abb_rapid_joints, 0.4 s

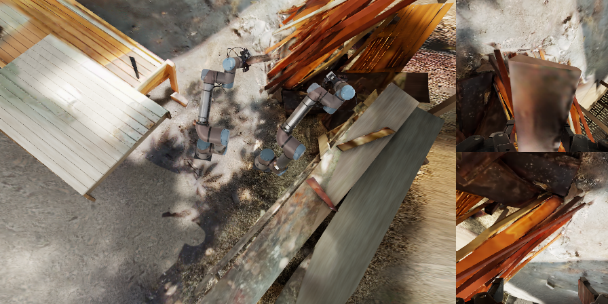R joints -124 -91 -36 -96 120 -49, 397 -550 489, 81 6 -58, -30 89 -34, 88. L joints -90 -79 -63 -77 65 69, 479 32 418, 70 -43 -57, 71 33 63, 56. Camera -804 84 1822, 37 -1 -93, 16 -98 8
T_ROB_R: MoveAbsJ [-124.1,-90.8,-36.1,-95.6,119.9,-48.6], vmax, fine, tool0;
T_ROB_R: g_MoveTo 87.6;
T_ROB_L: MoveAbsJ [-90.5,-79.3,-62.9,-76.8,65.2,69.1], vmax, fine, tool0;
T_ROB_L: g_MoveTo 56.4;

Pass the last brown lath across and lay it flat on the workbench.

T_ROB_L: MoveAbsJ [-93.4,-76.6,-64.7,-75.7,62.8,74.5], vmax, fine, tool0;
T_ROB_L: g_MoveTo 16.3;
